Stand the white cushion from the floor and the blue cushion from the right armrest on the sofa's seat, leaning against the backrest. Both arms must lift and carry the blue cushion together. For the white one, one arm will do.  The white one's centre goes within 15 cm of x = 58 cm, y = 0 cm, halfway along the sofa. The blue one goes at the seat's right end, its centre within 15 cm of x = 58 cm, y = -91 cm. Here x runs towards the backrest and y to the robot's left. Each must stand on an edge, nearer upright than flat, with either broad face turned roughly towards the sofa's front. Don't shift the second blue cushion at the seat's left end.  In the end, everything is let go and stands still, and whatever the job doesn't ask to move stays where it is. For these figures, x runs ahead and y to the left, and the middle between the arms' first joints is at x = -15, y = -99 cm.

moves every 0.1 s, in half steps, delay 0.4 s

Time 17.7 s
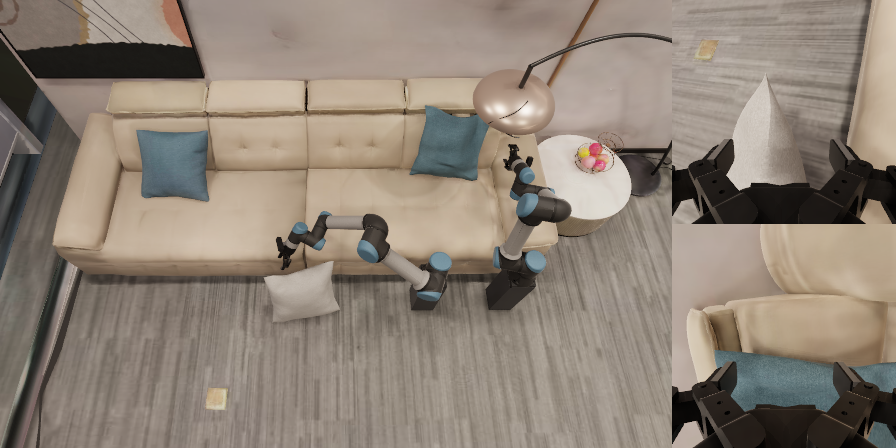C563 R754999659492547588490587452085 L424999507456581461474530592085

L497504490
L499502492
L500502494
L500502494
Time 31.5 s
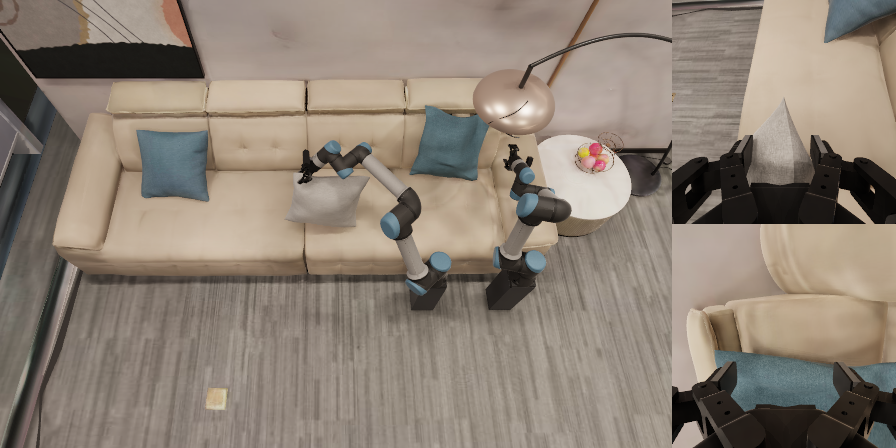C563 R754999659492547588490587452085 L456999592437576487492511599051

L472530496498496494490
L484518499
L492512501
L496508500
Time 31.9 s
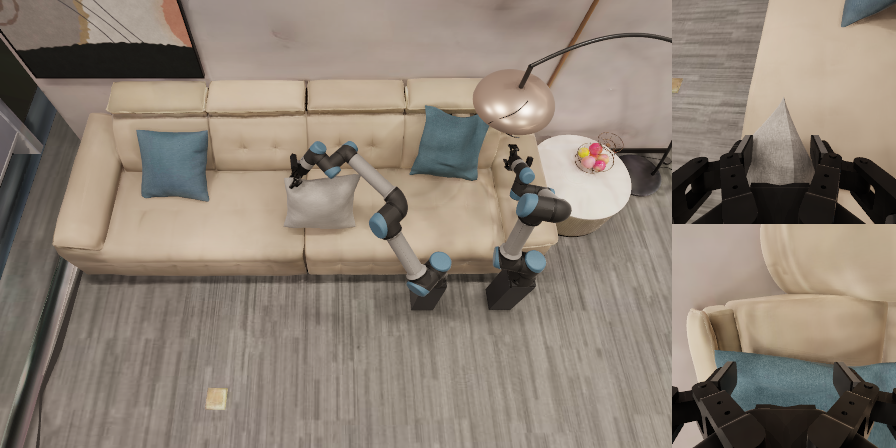C563 R754999659492547588490587452085 L443999589446582480487516598051

L498506500
L498506502
L498506502
L498506502
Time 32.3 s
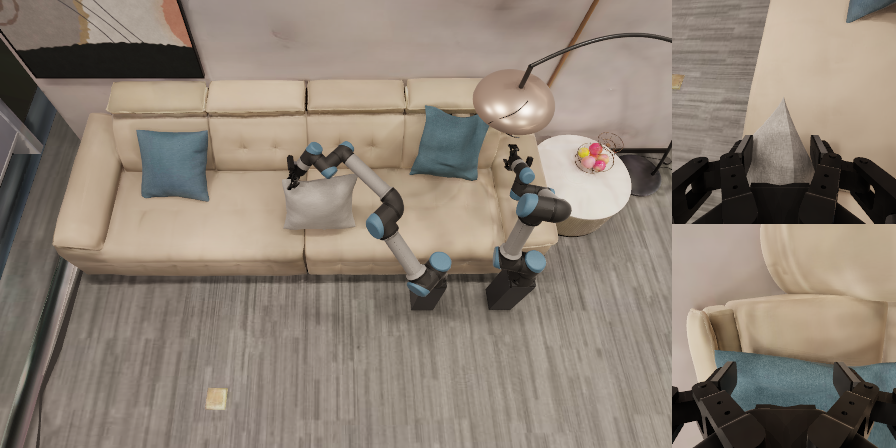C563 R754999659492547588490587452085 L441999589448583479486517598051

L498506502
L498506502
L498506502
L498506502
L500504502
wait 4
L500500500500500500535
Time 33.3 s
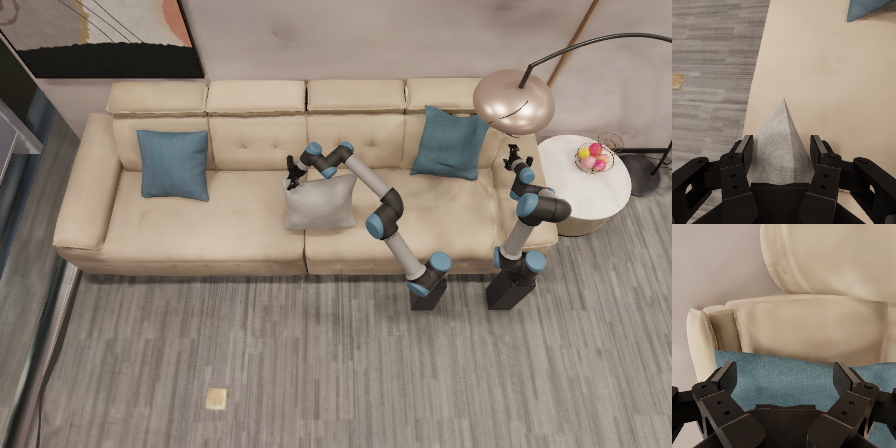C563 R754999659492547588490587452085 L440999589448583478486517598050

L500500500500500500535
L500500500500500500535
L500500500500500500535
L500500500500500500528
L500500500500500500513
